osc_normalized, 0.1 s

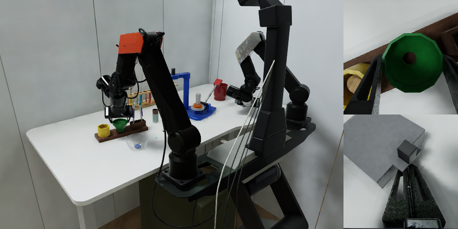R 273 -373 16, 41 -77 -49, -88 -47 0, 0. L 407 327 60, 52 -26 -82, -47 -88 -2, 60. Camera -496 756 501, 73 -57 -39, -61 -79 0

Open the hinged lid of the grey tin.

[0.003, 0.002, 0.006, 0.003, -0.007, -0.002, 1.00, 0.000, 0.000, 0.000, 0.000, 0.000, 0.000, 0.00]
